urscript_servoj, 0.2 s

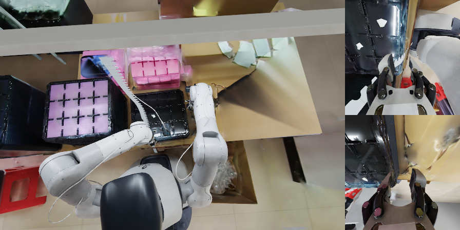R joints 53 -87 -96 -82 86 -6 64, 456 -287 154, -3 4 -100, 4 -100 -4, 45. L joints 119 87 -138 -111 -50 -19 -40, 285 -32 175, 1 -18 -98, -99 -16 2, 39. Camera 180 -138 1145, 24 -1 -97, -7 -100 0
servoj([0.9274, -1.5105, -1.6703, -1.4330, 1.5028, -0.1128, 1.1221]) # right
rq_move(165) # right
servoj([2.0807, 1.5213, -2.4140, -1.9333, -0.8749, -0.3310, -0.6913]) # left
rq_move(177) # left

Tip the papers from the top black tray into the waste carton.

servoj([0.8846, -1.5232, -1.5615, -1.4360, 1.5000, -0.0119, 1.0953]) # right
rq_move(163) # right
servoj([1.9133, 1.3927, -2.4353, -1.9875, -1.0365, -0.2402, -0.7782]) # left
rq_move(175) # left
